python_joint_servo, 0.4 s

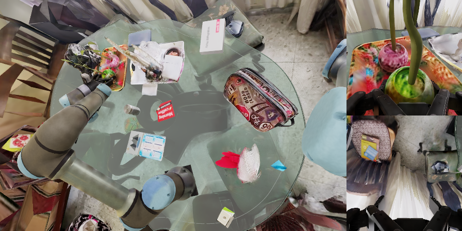R joints 45 -128 110 -95 -70 -41, 363 -516 438, 50 -7 -86, 13 99 0, 88. L joints 115 -43 90 -163 -135 236, 730 572 45, 49 -59 -64, -77 -64 0, 80. Camera 1 -1 852, 33 33 -89, -36 -82 -44
right.servo_j([0.787, -2.229, 1.917, -1.664, -1.216, -0.707])
right.gripper.move(0.088)
left.servo_j([2.008, -0.752, 1.576, -2.854, -2.353, 4.126])
left.gripper.move(0.080)

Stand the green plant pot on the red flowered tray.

left.servo_j([2.007, -0.735, 1.576, -2.868, -2.352, 4.126])
left.gripper.move(0.039)
